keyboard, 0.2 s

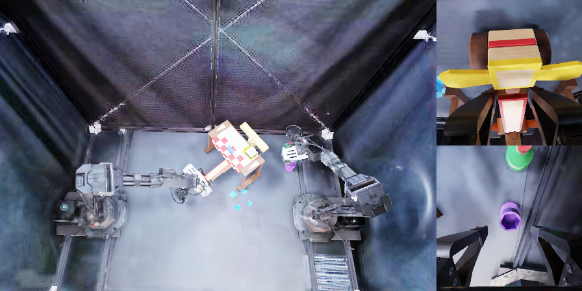R 385 1160 463, 0 100 0, 98 0 20, 60. L -8 1186 385, 38 87 32, -63 0 78, 31. Camera 1245, 3 91 42, 100 -3 0

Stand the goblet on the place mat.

R> d1 f8 L> x13
